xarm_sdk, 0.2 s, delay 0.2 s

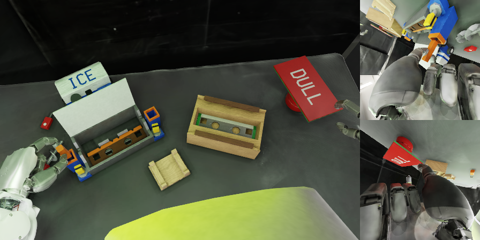R 428 -414 137, 64 22 -74, -73 -14 -67, 37, tips -49 -71 200, -47 -117 200, -25 -78 96, -5 -80 91, 14 -87 81. L 454 294 112, 47 -52 -71, 84 52 17, 13, tips -43 83 193, -43 105 193, -26 76 99, -5 79 94, 13 84 83. Camera 167 43 784, 44 -7 -90, -16 -99 0
right.set_servo_cartesian([428.2, -413.7, 136.8, -137.5, 3.9, -75.7])
right.set_gripper_position(332)
right.move_thumb(-49.5, -70.9, 199.8)
right.move_index(-46.8, -117.4, 199.6)
right.move_middle(-24.8, -77.7, 96.2)
right.move_ring(-4.6, -80.4, 90.7)
right.move_little(13.6, -87.0, 81.5)
left.set_servo_cartesian([453.6, 294.3, 112.0, 166.7, 42.8, 112.8])
left.set_gripper_position(121)
left.move_thumb(-43.0, 83.0, 192.7)
left.move_index(-43.1, 105.4, 193.0)
left.move_middle(-26.3, 76.5, 98.7)
left.move_ring(-5.3, 79.1, 93.7)
left.move_little(13.4, 84.4, 83.3)

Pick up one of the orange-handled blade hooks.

right.set_servo_cartesian([428.1, -413.9, 136.6, -137.6, 3.9, -75.7])
right.set_gripper_position(341)
right.move_thumb(-49.1, -71.8, 199.6)
right.move_index(-46.7, -117.2, 199.6)
right.move_ring(-4.7, -80.5, 90.6)
left.set_servo_cartesian([453.6, 294.5, 108.4, 166.7, 42.8, 112.8])
left.set_gripper_position(376)
left.move_thumb(-43.0, 82.9, 192.8)
left.move_index(-43.9, 107.9, 194.0)
left.move_ring(-5.2, 79.0, 93.8)
